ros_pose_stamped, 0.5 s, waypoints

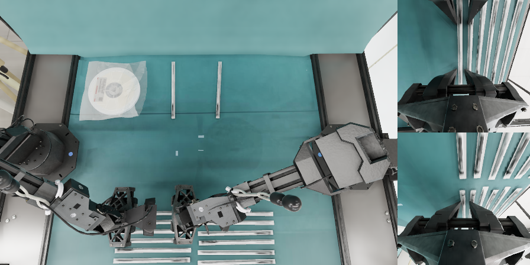R -174 54 13, -5 30 -95, -100 -1 5, 20. L -172 177 14, 0 -21 -98, -100 -1 0, 20. Camera -156 -16 796, 29 1 -96, 1 -100 -1
right_pose: {position: {x: -0.1737, y: 0.0539, z: 0.0128}, orientation: {x: -0.699, y: 0.698, z: 0.127, w: 0.090}}
right_gripper: {position: 0.0204}
left_pose: {position: {x: -0.1721, y: 0.1769, z: 0.0139}, orientation: {x: 0.705, y: -0.701, z: 0.075, w: 0.075}}
left_gripper: {position: 0.0201}

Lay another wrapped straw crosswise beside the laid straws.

right_pose: {position: {x: -0.1584, y: 0.0540, z: 0.0483}, orientation: {x: -0.665, y: 0.730, z: 0.125, w: 0.099}}
right_gripper: {position: 0.0266}
left_pose: {position: {x: -0.1494, y: 0.1744, z: 0.0503}, orientation: {x: 0.674, y: -0.732, z: 0.067, w: 0.076}}
left_gripper: {position: 0.0265}
